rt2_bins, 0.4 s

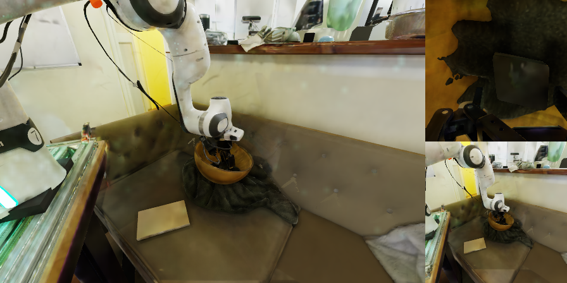R 579 216 95, 12 -1 -99, -1 100 -1, 81. Camera 285 -410 609, 29 83 -48, 94 -34 -2

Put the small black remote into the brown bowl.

0 129 128 197 128 128 128 21
